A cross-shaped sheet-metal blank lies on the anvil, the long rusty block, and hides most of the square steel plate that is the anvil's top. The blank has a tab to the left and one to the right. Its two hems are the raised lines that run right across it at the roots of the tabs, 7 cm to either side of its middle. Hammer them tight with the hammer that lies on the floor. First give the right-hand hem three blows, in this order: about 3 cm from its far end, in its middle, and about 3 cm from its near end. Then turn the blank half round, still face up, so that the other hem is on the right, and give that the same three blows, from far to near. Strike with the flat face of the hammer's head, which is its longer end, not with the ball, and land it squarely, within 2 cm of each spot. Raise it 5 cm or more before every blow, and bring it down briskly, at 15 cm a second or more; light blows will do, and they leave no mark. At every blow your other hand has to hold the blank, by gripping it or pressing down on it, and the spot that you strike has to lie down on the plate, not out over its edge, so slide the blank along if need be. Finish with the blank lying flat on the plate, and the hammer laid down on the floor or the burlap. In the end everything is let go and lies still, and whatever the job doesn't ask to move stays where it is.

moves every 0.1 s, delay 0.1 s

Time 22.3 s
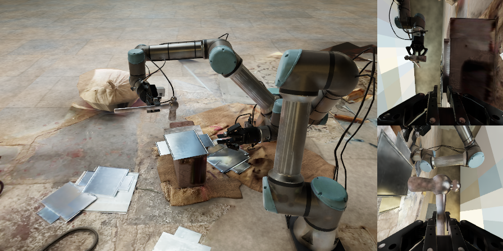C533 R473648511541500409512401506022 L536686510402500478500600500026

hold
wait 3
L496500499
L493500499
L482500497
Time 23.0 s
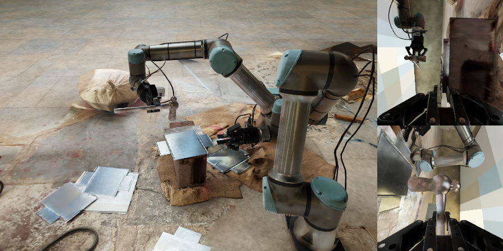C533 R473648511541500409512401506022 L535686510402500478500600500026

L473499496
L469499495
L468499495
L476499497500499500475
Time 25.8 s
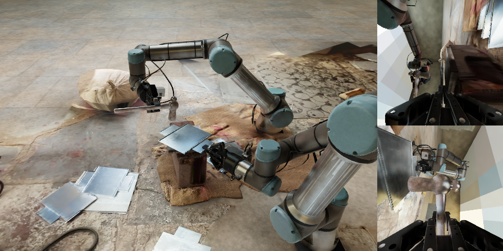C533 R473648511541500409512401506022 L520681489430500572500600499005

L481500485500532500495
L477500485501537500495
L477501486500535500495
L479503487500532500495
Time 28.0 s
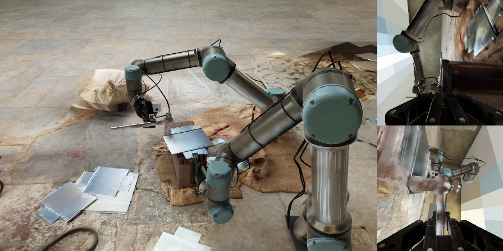C533 R467667510541500409512401506022 L511686483473501596500600499005

R577412527
R562469521
R540524513
R508583502
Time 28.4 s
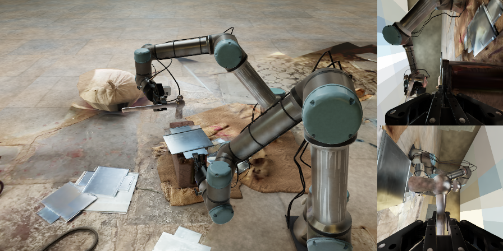C533 R482649516541500409512401506022 L511686483473501596500600499005

R484625494
R502537500
R528439509
R558410519
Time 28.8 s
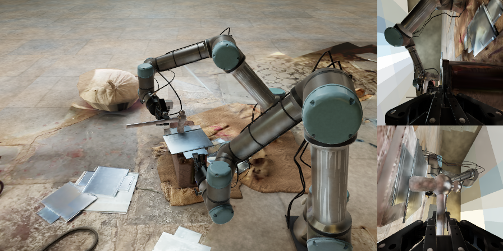C533 R481667516541500409512401506022 L511686483473501596500600499005

R578413527
R562469521
R540523513
R508582502
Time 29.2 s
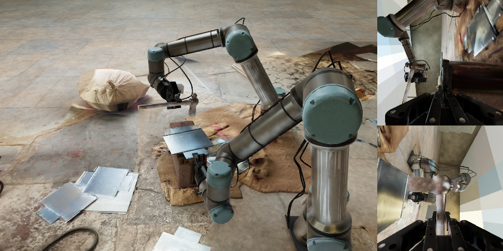C533 R497649521541500409512401506022 L511686483473501596500600499005

R484624494
R503537500
R528438509
R500500500
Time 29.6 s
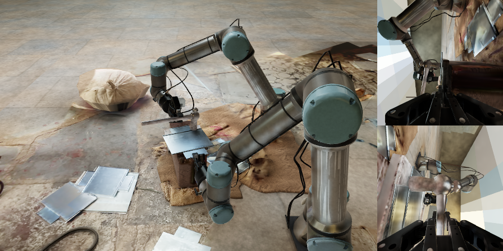C533 R495669521541500409512401506024 L511686483473501596500600499005

R500500500500500500476
R500493500500500500475
R499489499500500500475
R498488499
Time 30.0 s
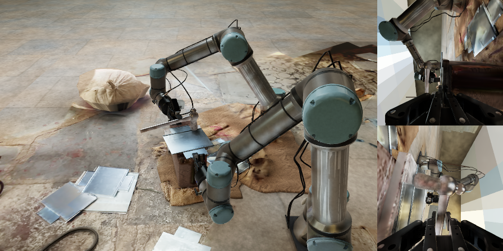C533 R494669521541500409512401506025 L511686483473501596500600499005

R498489499
R498492499500500501476
R499495499500500501477
R499496499500500500477
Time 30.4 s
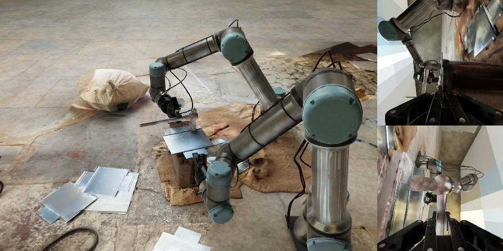C533 R494667521540500409512401506023 L511686484473501596500600499005

R500497499
R500498499
hold
hold
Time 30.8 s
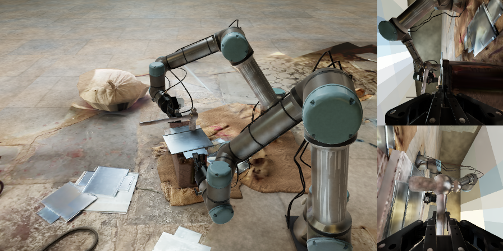C533 R494667521540500409511401506022 L511686484473501596500600499005

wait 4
R500495500
R500489500
R506472502
R511456504
R533448512500499501490
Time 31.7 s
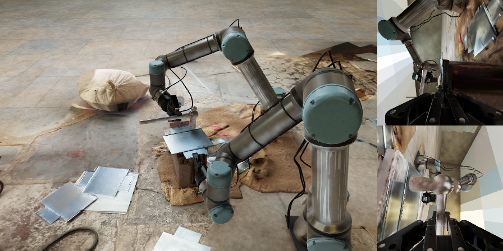C533 R494662520540500409512401506022 L511686483473501596500600499005

R554444520
R564456523
R568470524
R553483518
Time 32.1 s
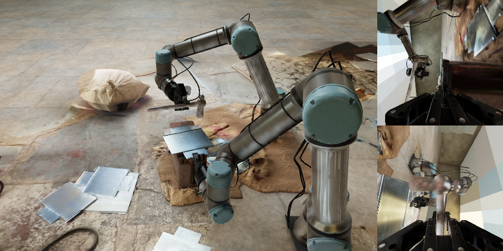C533 R507650525541500409512401506022 L511686483473501596500600499005

R537492513
R521497507
R511500504
R505501502
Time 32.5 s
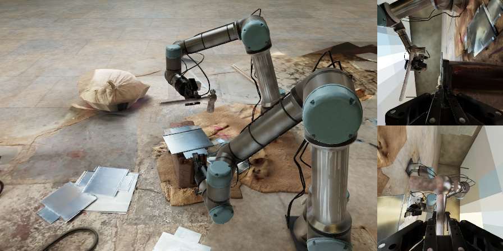C533 R515648528541500409513401506022 L511686483473501596500600499005

R503501501
hold
hold
hold
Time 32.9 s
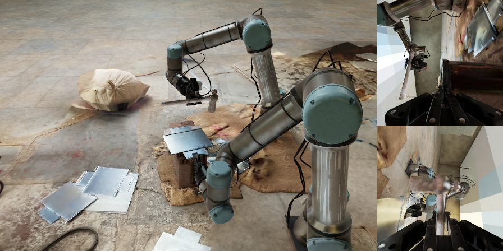C533 R516648528541500409513401506022 L511686483473501596500600499005

hold
hold
R498500502 L500501500500500500520
R497501504501500501490 L500501500500500500520
R491503515503500501490 L501501499500500500520
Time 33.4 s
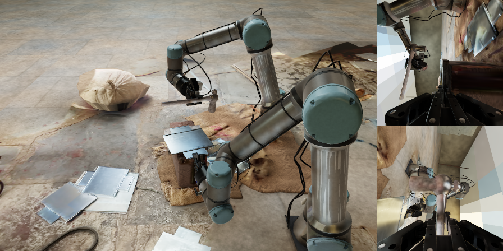C533 R516648528541500409513401506022 L511686484473501596500600499005

R486506526506500502490 L501501498500500499520
R477512543510501502490 L503501489500500499515
R469518558513502503490 L505500479
R462526569517502503490 L509500466
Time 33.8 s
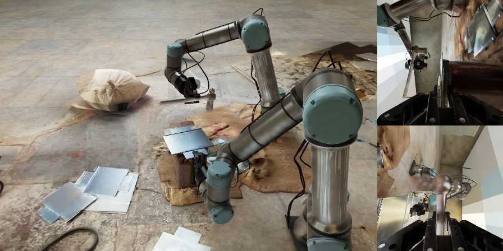C533 R512650535541506409514401500022 L511686482473501596500600499025

R458532577519502504490 L512500457
R455540580520503504490 L513499452
R453546581520503504490 L514500451
R453553579521503504490 L511499460
